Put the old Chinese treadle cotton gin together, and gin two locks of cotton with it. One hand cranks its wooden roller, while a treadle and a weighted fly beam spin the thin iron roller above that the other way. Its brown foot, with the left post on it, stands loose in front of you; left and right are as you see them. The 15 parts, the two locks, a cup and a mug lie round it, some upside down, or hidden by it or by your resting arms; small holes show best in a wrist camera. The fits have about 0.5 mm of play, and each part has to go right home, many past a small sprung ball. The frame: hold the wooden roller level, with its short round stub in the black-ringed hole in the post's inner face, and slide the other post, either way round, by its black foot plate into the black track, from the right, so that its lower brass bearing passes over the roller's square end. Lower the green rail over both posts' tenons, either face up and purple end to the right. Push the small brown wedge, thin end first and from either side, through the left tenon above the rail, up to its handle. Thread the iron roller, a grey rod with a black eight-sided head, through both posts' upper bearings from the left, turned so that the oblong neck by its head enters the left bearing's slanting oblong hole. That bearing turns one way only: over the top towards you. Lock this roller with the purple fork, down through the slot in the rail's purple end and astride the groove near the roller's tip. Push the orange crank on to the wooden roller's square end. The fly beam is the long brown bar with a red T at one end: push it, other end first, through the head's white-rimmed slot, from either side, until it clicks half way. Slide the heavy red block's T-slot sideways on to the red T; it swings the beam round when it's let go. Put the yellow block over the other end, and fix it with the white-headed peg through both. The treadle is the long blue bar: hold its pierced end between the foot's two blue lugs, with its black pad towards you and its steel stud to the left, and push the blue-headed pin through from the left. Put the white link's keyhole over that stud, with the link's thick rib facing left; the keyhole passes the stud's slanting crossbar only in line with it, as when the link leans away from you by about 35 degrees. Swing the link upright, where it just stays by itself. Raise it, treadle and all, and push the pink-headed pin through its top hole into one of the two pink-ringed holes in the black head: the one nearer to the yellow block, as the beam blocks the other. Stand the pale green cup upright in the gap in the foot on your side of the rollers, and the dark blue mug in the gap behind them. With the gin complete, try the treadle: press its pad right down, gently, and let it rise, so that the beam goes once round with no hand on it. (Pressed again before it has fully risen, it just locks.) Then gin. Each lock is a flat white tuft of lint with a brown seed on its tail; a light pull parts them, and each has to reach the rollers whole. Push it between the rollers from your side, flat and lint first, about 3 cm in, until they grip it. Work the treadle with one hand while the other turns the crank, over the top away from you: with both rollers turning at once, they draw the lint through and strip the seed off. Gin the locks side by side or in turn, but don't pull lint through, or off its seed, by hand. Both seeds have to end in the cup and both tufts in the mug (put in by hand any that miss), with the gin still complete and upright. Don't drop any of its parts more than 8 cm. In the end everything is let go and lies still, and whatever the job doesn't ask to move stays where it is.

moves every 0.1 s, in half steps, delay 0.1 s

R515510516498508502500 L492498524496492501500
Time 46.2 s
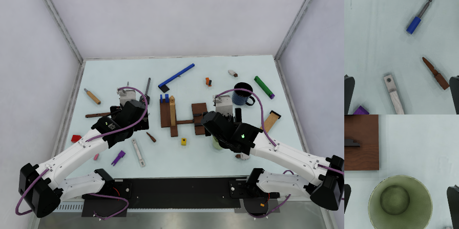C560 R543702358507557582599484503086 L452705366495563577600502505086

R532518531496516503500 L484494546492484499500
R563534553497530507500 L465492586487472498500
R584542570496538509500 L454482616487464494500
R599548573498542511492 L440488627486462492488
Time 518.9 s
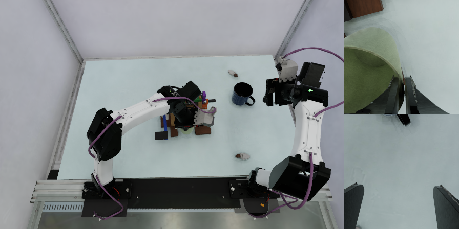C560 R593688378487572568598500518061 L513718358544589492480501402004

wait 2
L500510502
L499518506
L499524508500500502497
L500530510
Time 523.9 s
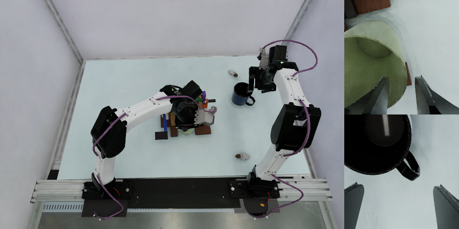C560 R588711405495588547600507498061 L513721361541591494482501402022

R495494538508506497500 L502458489501502494500
R493496540508506497500 L504458491503502493500
R492500542506504497500 L507458493503502493500
R491502540506504497500 L507458493502502491500
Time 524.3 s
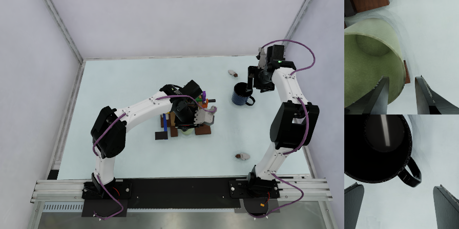C560 R587712406496588547600507496061 L512720361540591493482501402022

R493498538506504497500 L505460495502502491500
R496492531508504497500 L503470495503500493500
R497488529508504497500 L503484493
R499486529508502497500 L505500495
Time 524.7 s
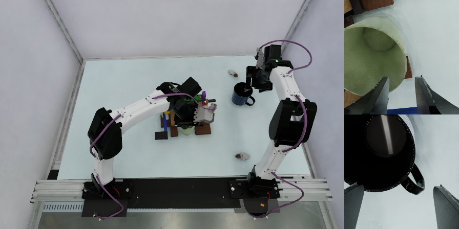C560 R587714407497589546600507495061 L513714361544590496482504402022

R497486527508502497500 L503508495
R497488527508500497500 L503510495
R498492521506500497500 L504510497
R499496514 L504510497
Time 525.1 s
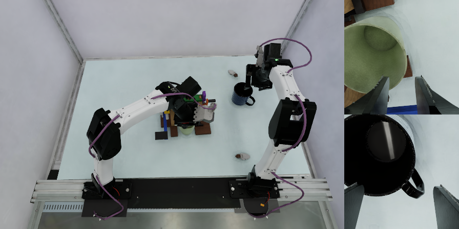C560 R586712410498588548600506495061 L513714361544590496482504402022

R501498508 L504510497
R501498504 L502510498
L502510500
L500510500
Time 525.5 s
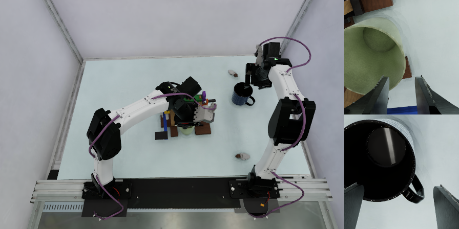C560 R586712411498587549600505494061 L513714360544590495481504402022

L500510500
L500508500
L500506502
hold
hold
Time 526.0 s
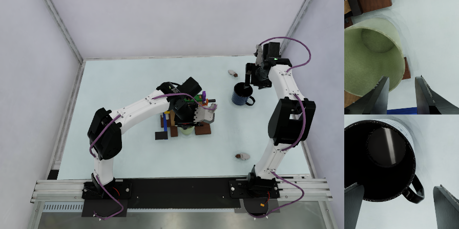C560 R586712411498587549600505494061 L513715360543590494481503402022

hold
hold
hold
R513512506500502500473
R525522512502504500473
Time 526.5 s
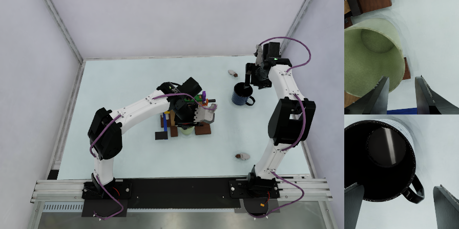C560 R586712411498587549600505494058 L513715360543590494481503402022

R525524512500504500480
R522534508500502500495
R521540502
R520534498
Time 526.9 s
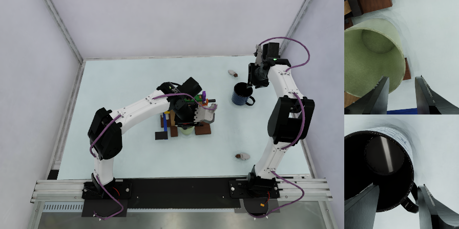C560 R587714414499586551600505494031 L513715360544590495481503402022

R515542493
R512548488492502501500
R512552486492500501500
R511548484492500501500
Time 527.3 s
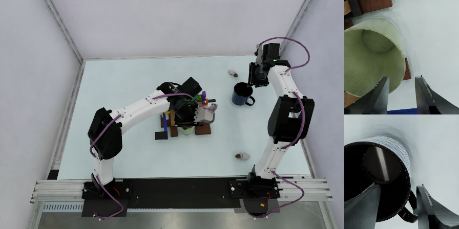C560 R588715415499585552600505494031 L513715360544590495481503402022

R509546484492500501500
R510544486492500501500
R510546486492502501500
R509546484492500501500
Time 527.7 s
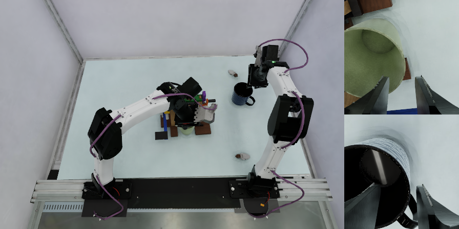C560 R588718416499585553600505494031 L513715360544590495481503402022

R509542482492500501500
R509536482492500501500
R509532482492500501500
R509530480492502501500
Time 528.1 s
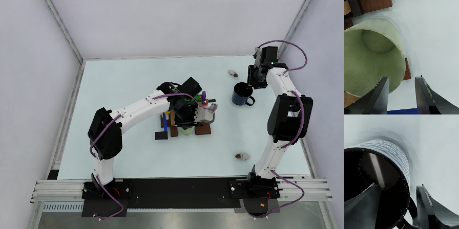C560 R588719416499585553600505494031 L513715360544590495481503402022

R509532480490502502500
R509528480492500499500
R508516488
R505508493
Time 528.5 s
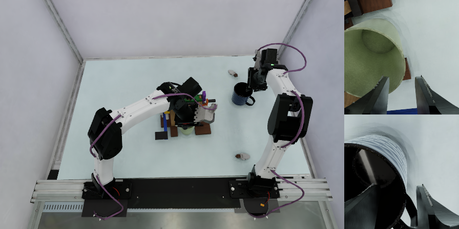C560 R589723413499587549600505493031 L513715360544590495481503402022

hold
hold
hold
hold
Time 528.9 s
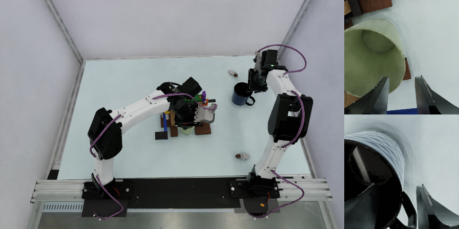C560 R589724413499587549600504493031 L513715360544590495481503402022

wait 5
R502502500500502502500
R504508501
R504508499
R504508499500504500468
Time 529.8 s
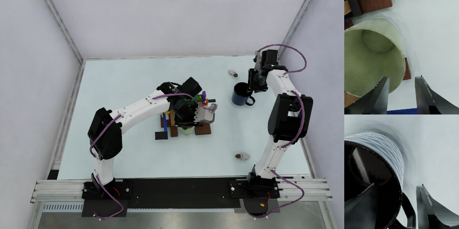C560 R590724414500587550600504493031 L513715360544590495481503402022

R502508498498504500468
R502506498498502500480
R502504498498502500494
R502504498498502500494
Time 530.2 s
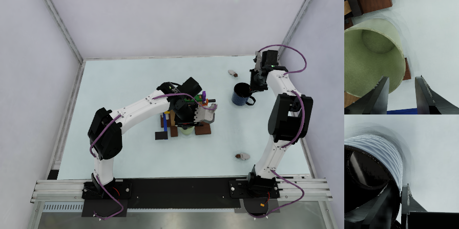C560 R590724414499587550600505493006 L513715360544590495481503402022

R500504498498502502494
R500504498
R500504498
R500504498
R500504498
R500504498
R500504498
R500504498
R500504498
R500504498
R502504498
R502504498
R500504498
R500504498
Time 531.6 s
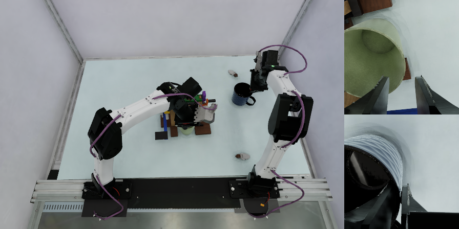C560 R590724414499587550600505492006 L513715360544590495481503402022

R500478498 L510490500501502496500
R498454498 L520478500502502491500
R474432511498488498494 L537458503505502485500
R450412526498476498494 L554438504508502476500
R418402542504460497494 L580402503510502464500
R390398553510448498494 L594378501510502455500
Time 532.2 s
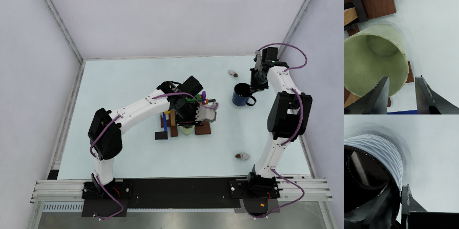C560 R589722414498590543600505494006 L516712361547588496481506402022

R368406545512440500494 L595356497511502449500
R362418536511436502494 L592344493510504445500
R364430523509436502494 L577340486506502444500
R367434517509438504494 L564328484506502442500
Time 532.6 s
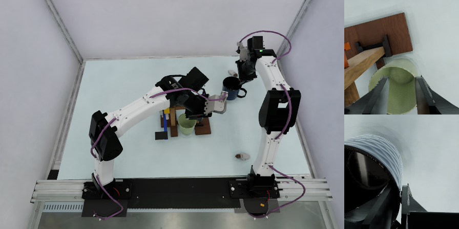C560 R570716421487591540597504523006 L531692361566575500482515403022

R366436511511438504494 L543314482505502440500
R361436506513436506494 L529298478505500438500
R357436496514436508494 L502290479502498436500
R356438490514434510494 L481288483498496435500
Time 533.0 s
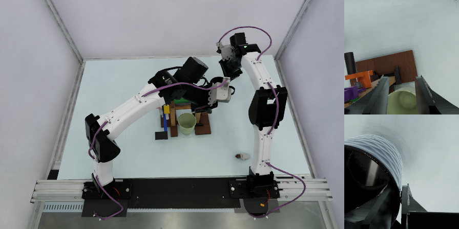C560 R553716422478591534588504547006 L537671359582558500486519403022

R356444482514436510494 L444312496491490439513
R355446476514436510494 L415334514484484444513
R356450468514436512494 L396390530475478454519
R355452462513436514494 L390442535467476465511
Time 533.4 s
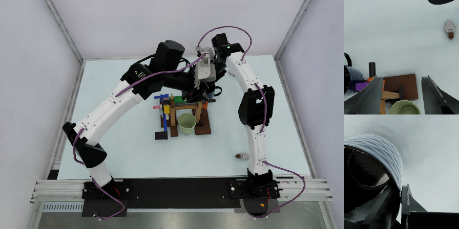C560 R535717419469591526572505570006 L525648362593536506500515401037

R359456451513436516494 L400498541459476477515
R364460446513438516494 L411524545456476482508
R385464442513446516494 L421544547457476486511
R406472440513454516494 L425550546459476485506
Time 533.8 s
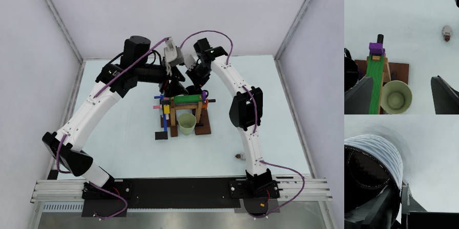C560 R519719412462591518553506584006 L510653370594532513515495401052

R435476447511468514494 L431550543461476485506
R456464449511476514494 L433550545463476485500
R463466456505482513494 L437552546465476484500
R462466460503484514494 L442556549465478486500
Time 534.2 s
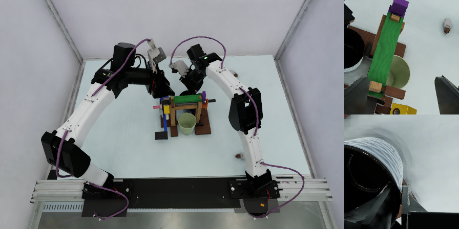C560 R514721408458589518542502591006 L495668380592534521532468411059

R462466462498486513494 L447562553463478485500
R462466462498488513494 L450570558461478485500
R462466462498488513494 L456586567456480484500
R462466462498488513494 L459594573454480484500
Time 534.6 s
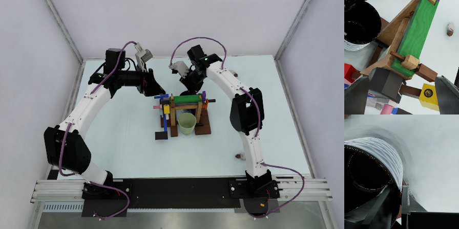C560 R514721408458589518542501591006 L486681388590534526541448425059

R465468464498488511494 L464596580456482484500
R472468471498490511494 L469596583458482481500
R487466486499496508494 L479592583464486482500
R506464509505502505494 L487588582468488482500
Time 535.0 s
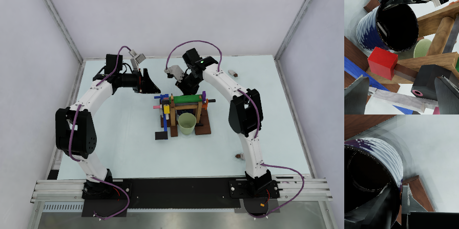C560 R507722400454588508534509594006 L479700400589536527545429446059

R515464526511506502494 L495564570479492484500
R516466530513506502494 L500538563487494486500
R511470528513506502494 L502506553500498488500
R507476525511504502494 L504490544504500489500
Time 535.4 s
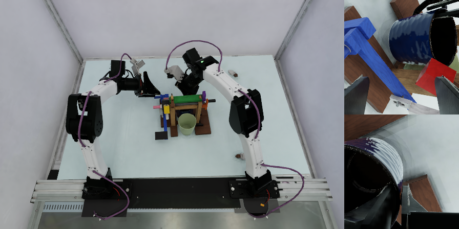C560 R508720400453588509535509593006 L479714407589537526545420460059

R501486518508502501494 L502482532506500491500
R498496511506502499494 L500482522507500493500
R499504506 L499480516507500495500
R499508504 L499480514507502495500
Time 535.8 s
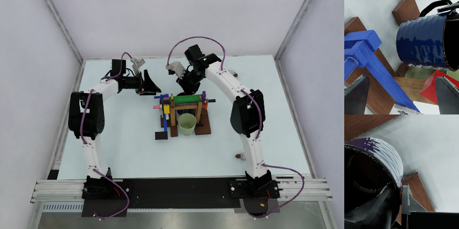C560 R509716403452587513536506593006 L479715410590535527543419461059

R498506502 L498482513505502495500
R496506503 L496482513505502495500
R496506499 L496486513506500497500
R497508496 L498492509
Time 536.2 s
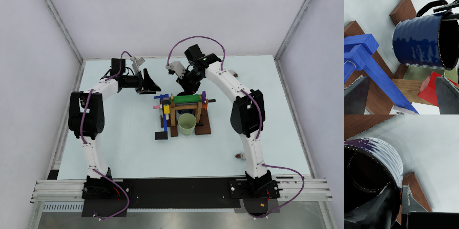C560 R509716403453587515537504593006 L479713411590533527542419459059

R497508496 L501498504
R499508494
R499508494
R501508494
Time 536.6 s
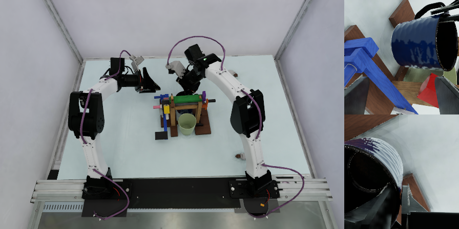C560 R509717404452587515537504593006 L479712412591533527542419459059

R501506494
R501506494
R501506496
hold
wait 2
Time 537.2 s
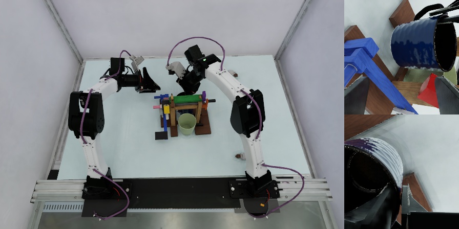C560 R509717403453587515537504593006 L479712412591533527542419459059

R499506496
R499512494501502504494
R499512494
R497508496501504508494
R492498501506506509494
R492498501504504509494
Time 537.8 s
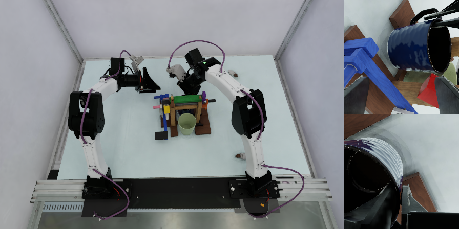C560 R510721402453587515538505592006 L479712412591533527542419459059

R492496501503502508494
R492494503503502506494
R491492504503500506494
R492490503
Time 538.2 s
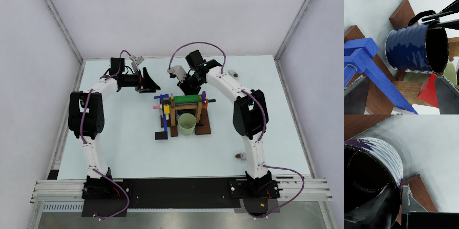C560 R510722401452586516540506592006 L479712412591533527542419459059

R493488505503500506494
R492488503
R492490501
R494494499
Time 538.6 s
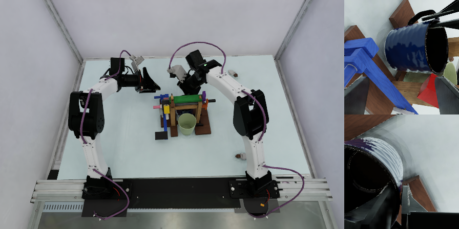C560 R509721402451585517540505592006 L479712412591533527542419459059

R496498499
hold
hold
hold
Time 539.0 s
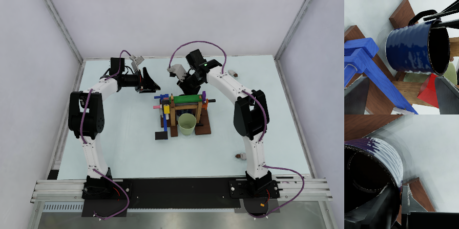C560 R509720402450585517540505592006 L479712412591533527542419459059

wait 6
R502504498
R503506495
R503506495
hold
R498494500
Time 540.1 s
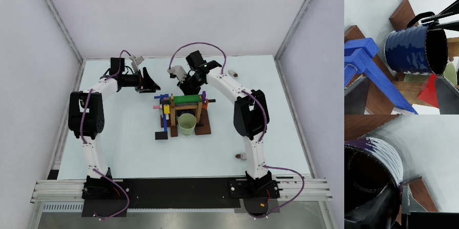C560 R509722401450585516540506592006 L479712412590533527542419459059

R498490502
R498490502
R500492502
R498492502
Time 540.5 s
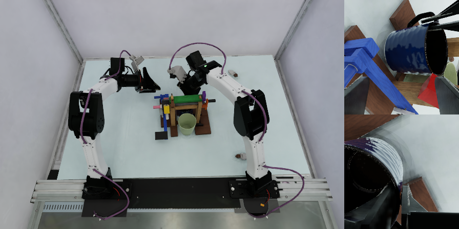C560 R509721401450585516540506592006 L479712412590533527542419459059

R500496502
R500498500
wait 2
R500504500
R500508500
R500512500
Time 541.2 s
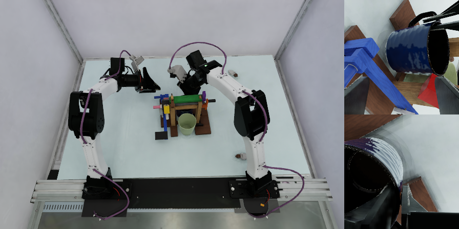C560 R509721401450585517540505592006 L479712412590533527542419459059

R500516500
R500516500
R500516502
R500518502
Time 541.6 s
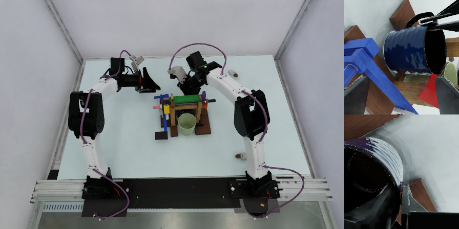C560 R509723401450585517540505592006 L479712412590533527542419459059

R500518502
R500516500
R500512500
R500510500
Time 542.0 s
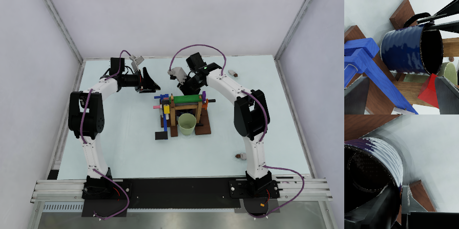C560 R509724401450585517540505592006 L479712412590533527542419459059

R500508500
R500508500
R500506500
R500508500
R500506500
R500506500
R500504500
R500506500
R500504500
R500504500
R500504500
R502504500
R500504500
R500504500
R500504500
L485496486495496505500
R500502500 L473492473490490510500
R500502500500500500520 L451488442483480519500
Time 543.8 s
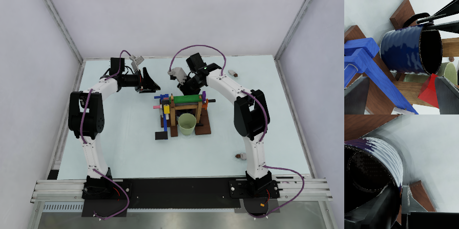C560 R509724401450585517540505592006 L479713412590534527543419460059

R500502500500500500520 L431480415478472526500
R492484503500500500518 L429480389476466533493
R491466504 L433486382476466535493
R485450507 L456504382474466535478
